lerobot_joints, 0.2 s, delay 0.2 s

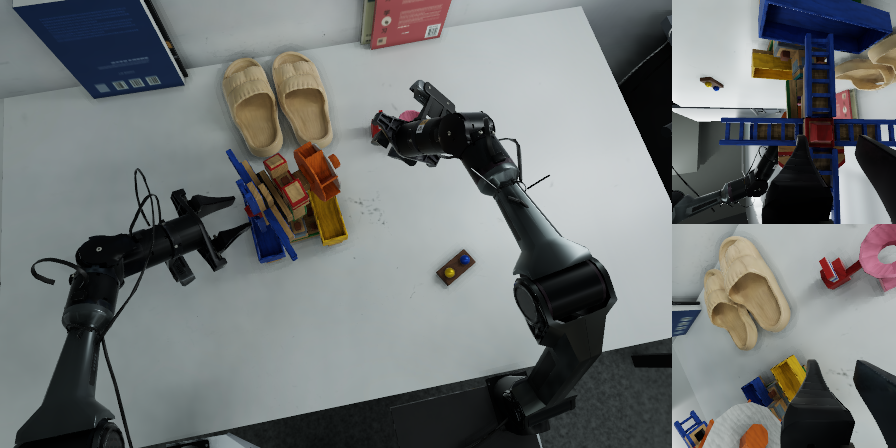R joints 8 114 -96 23 49 36, 487 -158 147, 39 35 -85, -49 -70 -52, 35. L joints 1 97 -65 -70 57 -71, 386 129 191, 35 -79 -50, 93 37 6, 47. Camera 118 13 930, 29 -6 -96, -19 -98 0
{"right_j1.pos": 7.9, "right_j2.pos": 114.4, "right_j3.pos": -96.0, "right_j4.pos": 22.8, "right_j5.pos": 48.5, "right_j6.pos": 35.7, "right_grip.pos": 35, "left_j1.pos": 1.1, "left_j2.pos": 96.6, "left_j3.pos": -65.1, "left_j4.pos": -70.4, "left_j5.pos": 56.8, "left_j6.pos": -71.4, "left_grip.pos": 47}

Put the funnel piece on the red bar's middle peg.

{"right_j1.pos": 11.9, "right_j2.pos": 116.6, "right_j3.pos": -96.5, "right_j4.pos": -1.4, "right_j5.pos": 38.6, "right_j6.pos": 43.9, "right_grip.pos": 35, "left_j1.pos": 1.1, "left_j2.pos": 96.6, "left_j3.pos": -65.1, "left_j4.pos": -70.4, "left_j5.pos": 56.8, "left_j6.pos": -71.4, "left_grip.pos": 48}
